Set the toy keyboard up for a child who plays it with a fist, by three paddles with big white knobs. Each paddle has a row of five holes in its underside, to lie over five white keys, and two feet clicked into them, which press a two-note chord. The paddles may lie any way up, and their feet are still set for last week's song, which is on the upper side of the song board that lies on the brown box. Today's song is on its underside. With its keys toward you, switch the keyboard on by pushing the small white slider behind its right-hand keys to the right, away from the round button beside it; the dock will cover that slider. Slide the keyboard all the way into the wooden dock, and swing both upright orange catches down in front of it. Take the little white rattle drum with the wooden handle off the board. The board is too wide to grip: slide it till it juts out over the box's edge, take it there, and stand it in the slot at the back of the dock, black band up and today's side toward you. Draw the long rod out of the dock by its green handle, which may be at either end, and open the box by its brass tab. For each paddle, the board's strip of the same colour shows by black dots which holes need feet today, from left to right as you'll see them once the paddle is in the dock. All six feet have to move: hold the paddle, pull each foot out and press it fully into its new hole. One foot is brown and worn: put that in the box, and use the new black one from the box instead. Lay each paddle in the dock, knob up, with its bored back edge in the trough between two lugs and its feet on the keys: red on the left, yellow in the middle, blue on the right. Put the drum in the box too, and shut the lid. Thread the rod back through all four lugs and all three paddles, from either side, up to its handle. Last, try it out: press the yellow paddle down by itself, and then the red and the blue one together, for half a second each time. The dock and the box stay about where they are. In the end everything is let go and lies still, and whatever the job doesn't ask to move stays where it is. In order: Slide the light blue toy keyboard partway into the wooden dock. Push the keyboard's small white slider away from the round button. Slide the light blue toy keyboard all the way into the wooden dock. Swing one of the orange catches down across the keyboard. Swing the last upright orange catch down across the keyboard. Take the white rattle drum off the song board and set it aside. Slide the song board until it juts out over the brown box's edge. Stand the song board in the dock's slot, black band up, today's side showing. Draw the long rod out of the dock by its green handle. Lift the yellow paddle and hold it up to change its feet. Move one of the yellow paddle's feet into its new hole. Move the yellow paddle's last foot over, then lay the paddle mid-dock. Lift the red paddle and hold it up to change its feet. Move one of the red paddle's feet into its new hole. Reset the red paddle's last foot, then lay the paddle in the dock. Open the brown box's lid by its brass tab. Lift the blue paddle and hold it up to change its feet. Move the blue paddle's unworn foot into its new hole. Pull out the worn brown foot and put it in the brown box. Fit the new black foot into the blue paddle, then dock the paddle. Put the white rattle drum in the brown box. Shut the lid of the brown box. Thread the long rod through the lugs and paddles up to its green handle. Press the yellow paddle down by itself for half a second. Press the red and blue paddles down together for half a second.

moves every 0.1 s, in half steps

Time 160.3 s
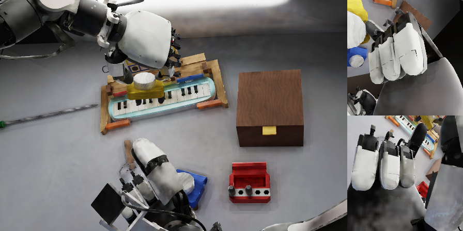C551 R456630335511473596543414471025 L451646389481595474597522511042

L498518527522504496490
L496516523518502497490
L499514531522504496490
L497516529522502496490
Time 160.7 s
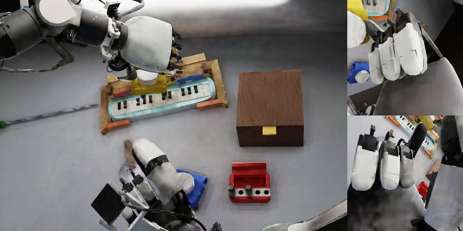C551 R456630335511473596543414471025 L451649395483598489598518510042

L495512519514500498490
L496512513508500499490
L500512512508500499490
L500514510506500499490
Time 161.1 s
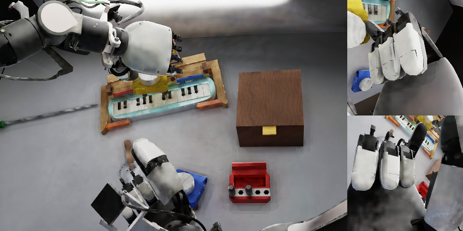C551 R456630335511473596543414471025 L451652397484599496598517510042

L500514510506500499490
L500514510
L502512510506500499490
L501508508
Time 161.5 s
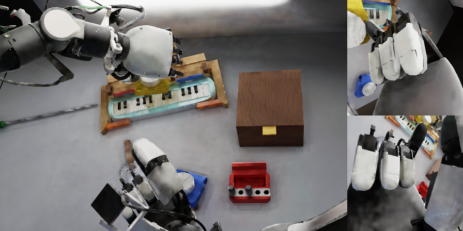C551 R456630335511473596543414471025 L451654398484599499598516510042

L501504504
hold
L501498504
L499498504
L499498504
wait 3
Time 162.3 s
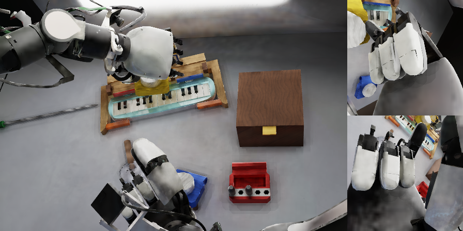C551 R456630335511473596543414471025 L451655398484599499598516510042

hold
L500508502
L500516502
L500522500
L502524498
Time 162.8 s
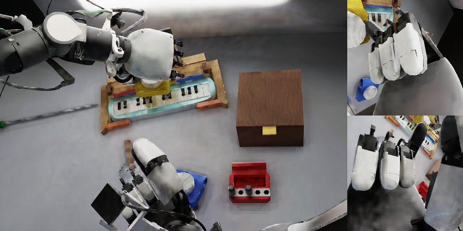C551 R456630335511473596543414471025 L451657399485599500598515510042

L510516498
L518508499
L510508498502498486490
L501512494502500475490
